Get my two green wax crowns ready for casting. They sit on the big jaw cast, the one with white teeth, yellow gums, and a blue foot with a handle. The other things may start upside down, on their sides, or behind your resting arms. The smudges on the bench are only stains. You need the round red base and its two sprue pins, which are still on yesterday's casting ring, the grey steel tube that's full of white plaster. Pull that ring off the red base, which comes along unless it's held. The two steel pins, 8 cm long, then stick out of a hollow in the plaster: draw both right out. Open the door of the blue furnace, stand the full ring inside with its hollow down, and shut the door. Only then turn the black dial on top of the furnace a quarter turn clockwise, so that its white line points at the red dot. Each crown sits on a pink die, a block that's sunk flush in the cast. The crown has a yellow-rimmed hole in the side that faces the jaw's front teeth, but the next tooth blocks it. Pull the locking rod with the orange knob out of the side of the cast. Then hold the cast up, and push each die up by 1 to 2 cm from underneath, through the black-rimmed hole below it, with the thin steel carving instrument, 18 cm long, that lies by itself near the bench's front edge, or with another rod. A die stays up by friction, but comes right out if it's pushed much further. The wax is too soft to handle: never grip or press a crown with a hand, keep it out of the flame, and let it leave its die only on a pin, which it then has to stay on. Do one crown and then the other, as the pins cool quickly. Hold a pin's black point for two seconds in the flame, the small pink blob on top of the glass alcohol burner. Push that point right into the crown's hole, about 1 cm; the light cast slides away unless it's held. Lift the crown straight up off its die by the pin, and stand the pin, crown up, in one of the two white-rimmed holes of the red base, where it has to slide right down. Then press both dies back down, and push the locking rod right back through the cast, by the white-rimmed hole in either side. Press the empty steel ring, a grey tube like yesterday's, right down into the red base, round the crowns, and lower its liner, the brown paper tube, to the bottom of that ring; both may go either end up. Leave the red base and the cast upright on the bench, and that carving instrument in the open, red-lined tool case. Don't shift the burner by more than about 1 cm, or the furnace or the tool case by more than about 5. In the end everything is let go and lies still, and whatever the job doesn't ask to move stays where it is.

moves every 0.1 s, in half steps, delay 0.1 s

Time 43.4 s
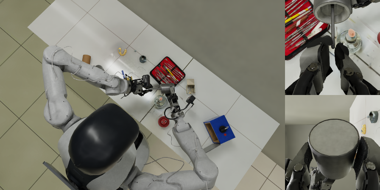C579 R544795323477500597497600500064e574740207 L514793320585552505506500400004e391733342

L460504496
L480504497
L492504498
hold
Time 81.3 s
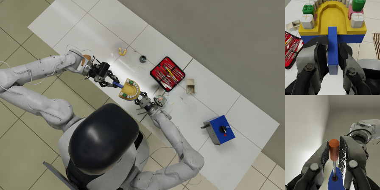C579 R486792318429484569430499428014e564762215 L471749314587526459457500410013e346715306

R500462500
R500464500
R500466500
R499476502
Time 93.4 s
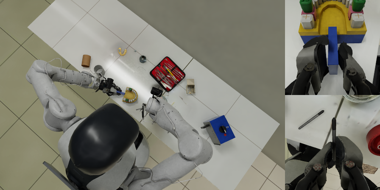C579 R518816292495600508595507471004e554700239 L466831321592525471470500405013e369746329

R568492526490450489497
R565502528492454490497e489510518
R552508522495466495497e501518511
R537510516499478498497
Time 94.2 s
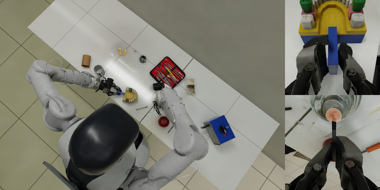C579 R534816298500600499599500515004e549699243 L466831321592525471470500405013e369746329

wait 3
R499500504
R498500508
R498500508
R497500503
hold
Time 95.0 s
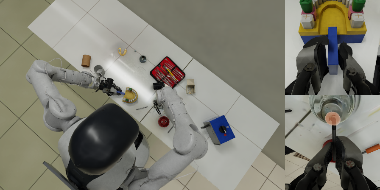C579 R534816299501600499599500514004e549699244 L466831321592525471470500405013e369746329

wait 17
R493496502500486500497
R485492502500470500497
R460494512498454499497
R440500523496444499497
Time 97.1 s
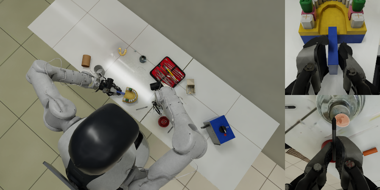C579 R531815300500600499595500530004e547699245 L466831321592525471470500405013e369746329

R426506538498438499497e464524540
R424512544498438499497e463536544
R418518553498438499497
R418522559499438498497
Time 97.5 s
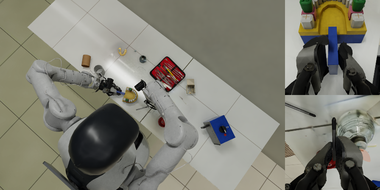C579 R516816307501600498573501569004e539703253 L466831321592525471470500405013e369746329

R420526561499440498497
R421530562501444496497e456578542
R438526546501458498497e479574525
R450522524499474504497
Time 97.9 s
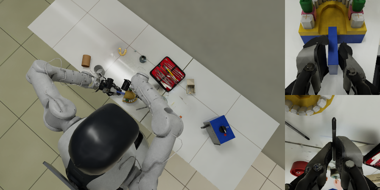C579 R503820318506600499540499592004e528713262 L466831321592525471470500405013e369746329

R478510513500488500497
R495502505
hold
hold
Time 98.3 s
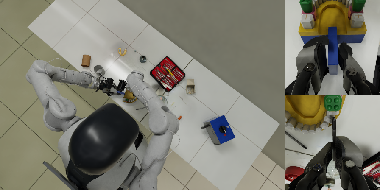C579 R496823321505600499529500596004e526719264 L466831321592525471470500405013e369746329

hold
R498502501
R491504502
R485504502
R484502504e508528500
R491500504e517532498
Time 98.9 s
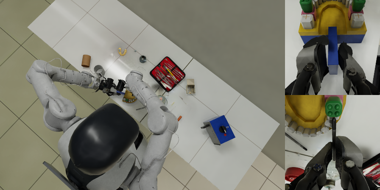C579 R495824322506600498529500596004e525720264 L466831321592525471470500405013e369746329

R485502502
R486502505
R491500504
R491500502e506524500
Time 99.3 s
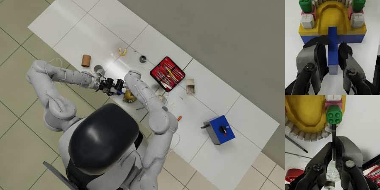C579 R493824322505600498529500596004e526724264 L466831321592525471470500405013e369746329

R486502505e506530500
R485504502
R492502500
hold
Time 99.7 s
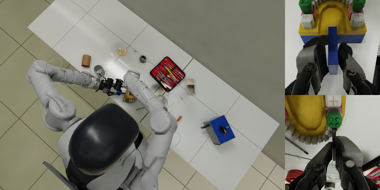C579 R491824323505600498529500596004e526727264 L466831321592525471470500405013e369746329

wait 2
R500492500
R502486499
R504478499
R504474501e514500495
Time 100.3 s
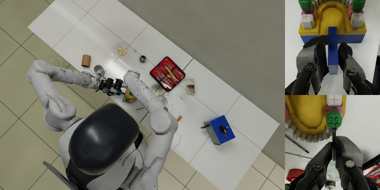C579 R491822323505600498529500596004e528726264 L466831321592525471470500405013e369746329

R504470499504506509497e540500484
R502472494509514521497
R517478484515518529497
R523484475518520532497
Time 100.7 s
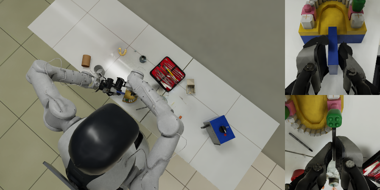C579 R491817322495600503536499593004e537726259 L466831321592525471470500405013e369746329

R535492462521522530497
R537496456525522531497
R543498447525522529497e603532385
R547502440526520528497e592542373
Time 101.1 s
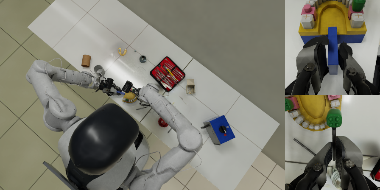C579 R496815317476595521549493587004e556725246 L466831321592525471470500405013e369746329

R544504437527522530497
R549506434526522528497
R552510429524522527497
R554510429526524528497
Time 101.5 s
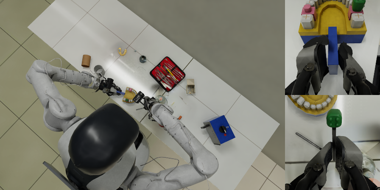C579 R507814305462579548566487574004e572734214 L466831321592525471470500405013e369746329

R555512426523524529497e507538342
R555512424523524529497e491532349
R554510429523526529497
R552514429523526529497
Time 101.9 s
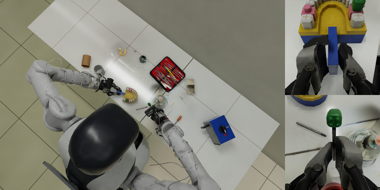C579 R519814292457558569579488559004e573740185 L466831321592525471470500405013e369746329

R549516432523524529497
R551520433524524527497
R547520440524524525497
R540524444525524523497
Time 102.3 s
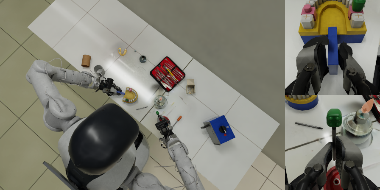C579 R528814280461532586590495543004e569741169 L466831321592525471470500405013e369746329

R530524456528524520497
R522528462528524518497
R506526477522518512497
R499526487514512508497e493544517
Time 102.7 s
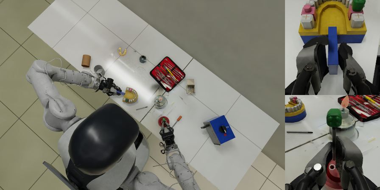C579 R535815274473508596596499527004e568746169 L466831321592525471470500405013e369746329

R497514495507506504497e494528507
R499510498
hold
hold
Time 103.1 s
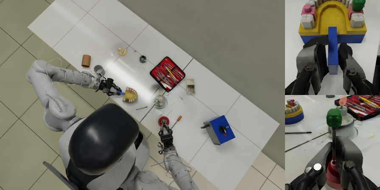C579 R535819272478501598598501522004e567751171 L466831321592525471470500405013e369746329

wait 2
R503504497
R503508495
R501510498
R497512503
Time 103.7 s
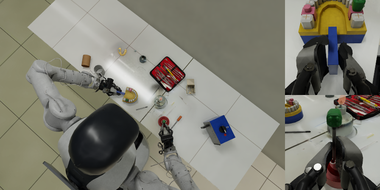C579 R535819272478501598598500522004e567752171 L466831321592525471470500405013e369746329

R497512505
R499510504
R499512502
R500514500
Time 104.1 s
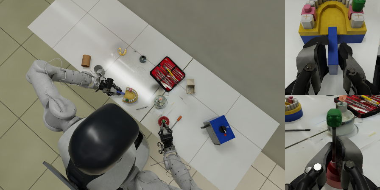C579 R535822273478501598598501522004e567753173 L466831321592525471470500405013e369746329

R501512498
R501504498
hold
hold
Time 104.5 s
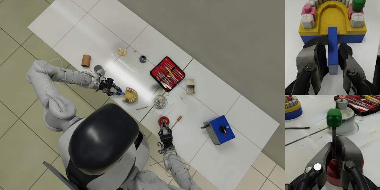C579 R535823272478501598598501522004e567754174 L466831321592525471470500405013e369746329

hold
R504500501498500499517
R508500502498500499517
R506500502500500500512
hold
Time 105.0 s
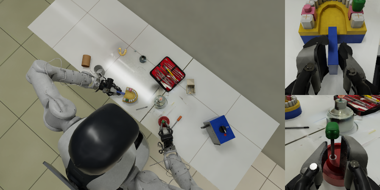C579 R536823273478502598598501522018e567754173 L466831321592525471470500405013e369746329

R507500475
R511500451
R505506443482510504500
R497508450470518504500
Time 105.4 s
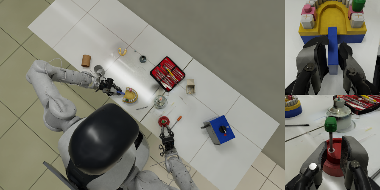C579 R538823267480503598598501520019e566751170 L466831321592525471470500405013e369746329

R477500471461526514500
R464502488454532525500
R448496507458530532505
R445496519460530535506
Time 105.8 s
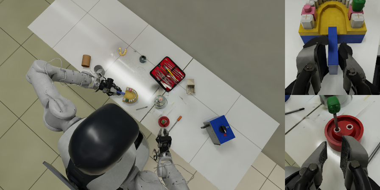C579 R534826262498533595599516497020e564744161 L466831321592525471470500405013e369746329

R442494532464530536506
R437492541466530534500
R440492546470528527500
R443490549473526524500e500574570
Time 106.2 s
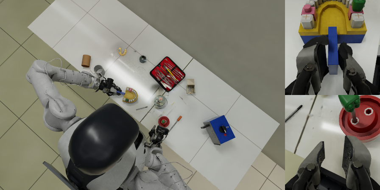C579 R524827267509560580588532465026e566749167 L466831321592525471470500405013e369746329

R455492546479520517500e492572562
R463492540484518512500
R473496530487514509500
R480494530486510505500
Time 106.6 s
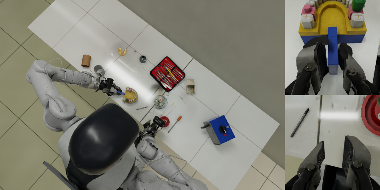C579 R516827274513574566576535445026e567759183 L466831321592525471470500405013e369746329

R485494531487510503505e514476620
R484494535487512501505
R483496535483514502505
R478496538480516505500e483494597
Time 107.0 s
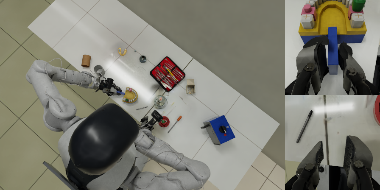C579 R512827278517582554569530434030e568757206 L466831321592525471470500405013e369746329

R479492548478520505500e475490603
R478492552474524505500
R474494559466528512500
R472494565460534516500e455442616
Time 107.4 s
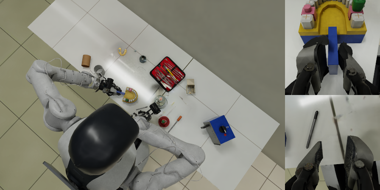C579 R507828285519593531555516418032e563755226 L466831321592525471470500405013e369746329

R480496561465536522500e464436590
R490500553471534525500
R498508531480528522500
R499508520491520518500e499480510
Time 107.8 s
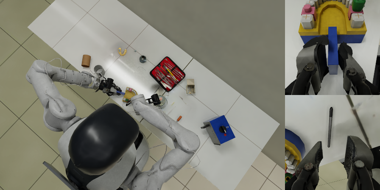C579 R502828294506600503533501406032e557747241 L466831321592525471470500405013e369746329

R498508506495510511500e502480507
R511502505
hold
hold
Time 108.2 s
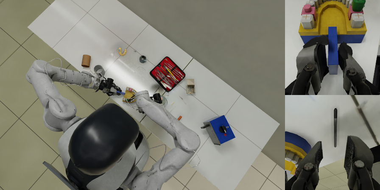C579 R502829296499600500526500404032e556746242 L466831321592525471470500405013e369746329

hold
R499518498501500498489
R497534497501500498489
R491542494498500501485
R493540494499500502491e490490514
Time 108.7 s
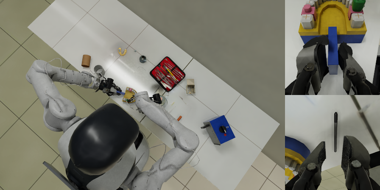C579 R502833296500600500527500404021e556747242 L466831321592525471470500405013e369746329

R497534495500500500495e491476518
R508526500
R504516501501500498485
R502510499498500499486e497496505
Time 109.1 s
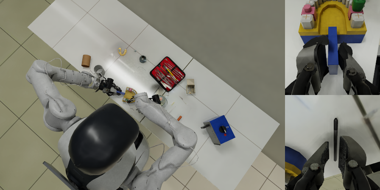C579 R501838296500600501527501404009e554746244 L466831321592525471470500405013e369746329

R502510492e499494504
R502510492
R503510490
R503510490
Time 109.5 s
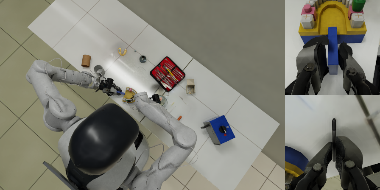C579 R501839296499600501527501404004e554745245 L466831321592525471470500405013e369746329

R502510492
R502510492
R503496490
R503484490
R503476497
R501474502e499450512
R499484502e497458512
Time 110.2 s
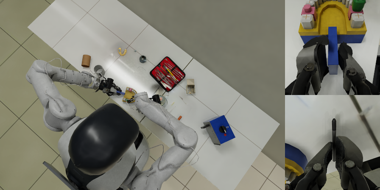C579 R501836295499600499526500404004e554742245 L466831321592525471470500405013e369746329

R506494502
hold
hold
hold
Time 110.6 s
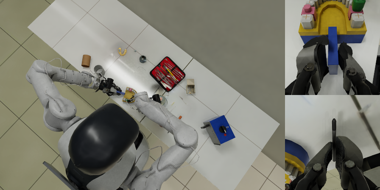C579 R501834295500600500527500404004e554738246 L466831321592525471470500405013e369746329

hold
R504492499507486498497
R508484500513472497497
R517474498521458497497
R523466500530450498497e539452461
R528456497527448501497e539430454
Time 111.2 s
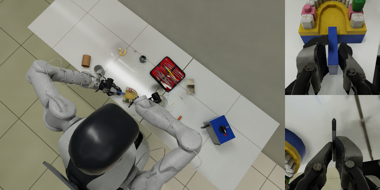C579 R504831296500599513549511414004e559735241 L466831321592525471470500405013e369746329

R540448498521444499497
R545448502511446499497
R545450502501448498497
R553454510491448494497e473392507
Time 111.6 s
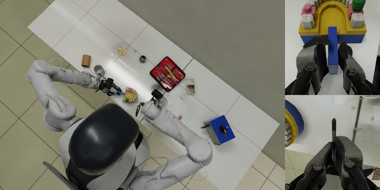C579 R509821295490597523580522443004e564721234 L466831321592525471470500405013e369746329

R562462515487448488497e456400524
R570472518485446479497
R570484517483446477497
R568496516487448480497
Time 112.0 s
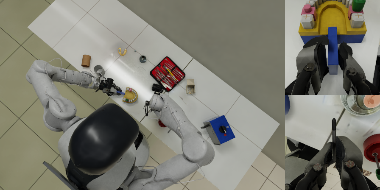C579 R518815296490599510596513474004e558705237 L466831321592525471470500405013e369746329

R570504517490450483497
R555508512495464488497e493508513
R541508511500476494497e505514503
R515506504500488500497
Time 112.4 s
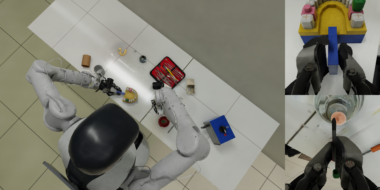C579 R532815299500600500599500512004e552702242 L466831321592525471470500405013e369746329

R506502502
hold
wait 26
R494496500500484500497
R486494498498468499497
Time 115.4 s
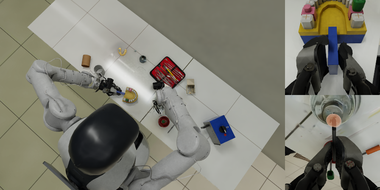C579 R533816300500600500599500517004e552702242 L466831321592525471470500405013e369746329

R463496498498454499497
R442500499499444498497
R420506504501438498497
R409510509500436500497e470516535
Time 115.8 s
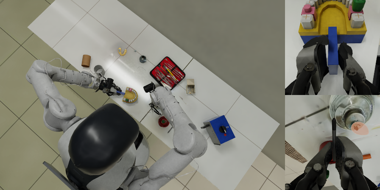C579 R525816300501600499587499550004e548701246 L466831321592525471470500405013e369746329

R400516509498436499497e464526540
R390522510496438499497
R391524512496440499497
R396526512499444498497
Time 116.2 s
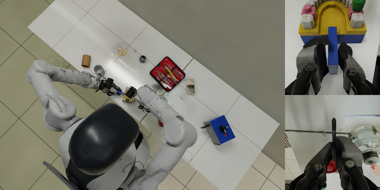C579 R505819302503600499555500584004e540705254 L466831321592525471470500405013e369746329

R423522511501458498497e467542531
R444518508498470499497e487544519
R470510502498488501497
R485504500
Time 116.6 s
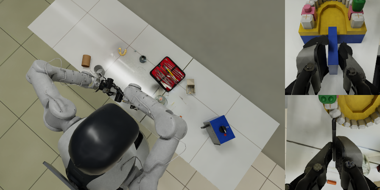C579 R493823304505600499530500595004e532712260 L466831321592525471470500405013e369746329

hold
hold
R492500500
R486500498
R481500501
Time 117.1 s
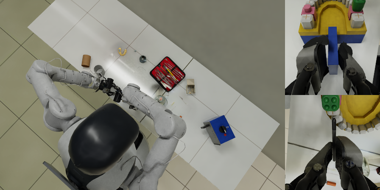C579 R491824304505600498529500596004e532713260 L466831321592525471470500405013e369746329

R481500503e505526503
R487500503e515528500
R485502502
R486502505
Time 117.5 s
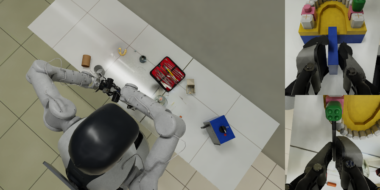C579 R488824304505600498529500596004e532716261 L466831321592525471470500405013e369746329

R489500503
R485500502e506522502
R482500504e506528502
R485500502
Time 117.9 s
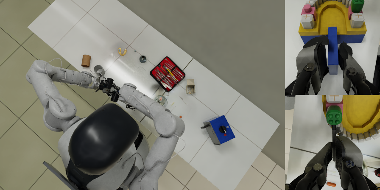C579 R487824305506600499529500596004e532718261 L466831321592525471470500405013e369746329

R492500500
hold
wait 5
R500492500
R502486499
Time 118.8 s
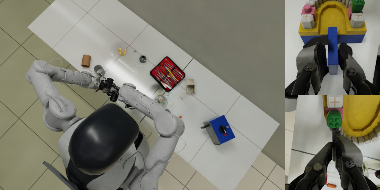C579 R485824305505600499529500596004e533720261 L466831321592525471470500405013e369746329

R502476499
R504472499
R508468500506508510497e543502478
R513466497509516521497e570504461
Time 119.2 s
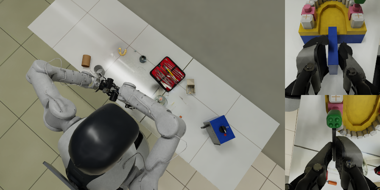C579 R485819305503600500530499595004e536718259 L466831321592525471470500405013e369746329

R530472489513522528497
R545474485521524530497
R568476479525524529497
R576480472525522529497
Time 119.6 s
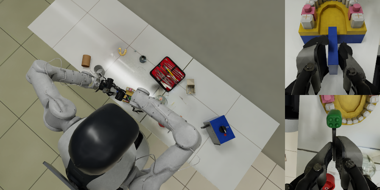C579 R492813303483598514545495589004e554718245 L466831321592525471470500405013e369746329

R583486466524522527497e593528361
R585488467525524523497e576536353
R582492464524524525497
R583494462525522523497
